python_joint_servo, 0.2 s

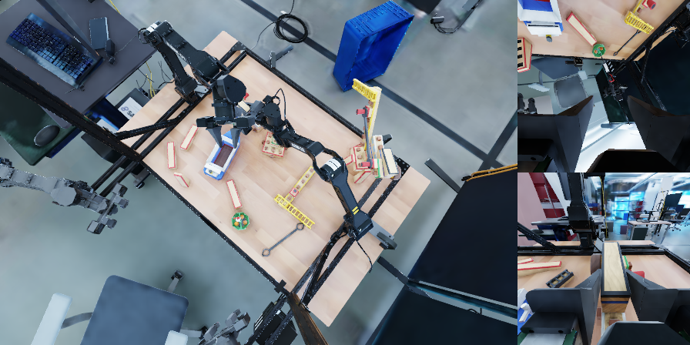R joints -9 142 96 32 -11 -2, 97 205 104, 0 97 -25, 100 0 0, 31. L joints -2 81 80 -40 33 -128, -116 76 314, -58 -59 -56, 47 -80 36, 49. Camera -271 -193 1109, 18 16 -97, 65 -76 0
right.servo_j([-0.159, 2.472, 1.671, 0.558, -0.188, -0.041])
right.gripper.move(0.031)
left.servo_j([-0.039, 1.411, 1.397, -0.701, 0.583, -2.230])
left.gripper.move(0.049)

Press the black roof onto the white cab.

right.servo_j([-0.157, 2.474, 1.662, 0.571, -0.183, -0.041])
right.gripper.move(0.000)
